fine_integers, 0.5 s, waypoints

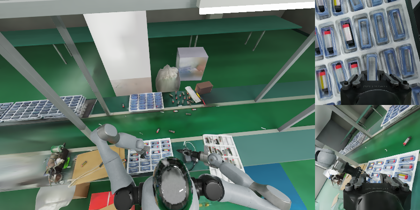R 306 -145 219, 44 84 -31, 37 -49 -79, 35. L 334 160 42, -2 -10 -100, -98 21 0, 26. Camera -65 42 1298, 64 -4 -77, -9 -100 -3
30587,-14503,21889,-19550,-992,-7252,3469,33443,16000,4238,19222,-23875,988,2588

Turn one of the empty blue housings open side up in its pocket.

30888,-4011,22922,-15683,-114,-4167,3432,32833,14093,10753,19709,-17220,2176,1946
